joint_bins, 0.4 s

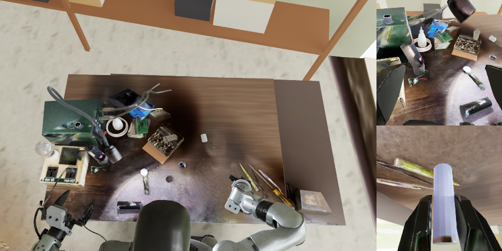R joints -75 -78 98 -24 -48 13 53, 270 -231 81, 43 -22 -88, 43 90 -1, 19. L joints 11 18 79 -40 -22 51 -81, 154 295 219, 92 -29 -27, -29 -96 5, 82. Camera 21 -31 1145, 40 1 -92, 7 -100 2

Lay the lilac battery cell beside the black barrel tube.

128 128 127 129 128 128 128 25 128 128 128 128 128 128 128 255
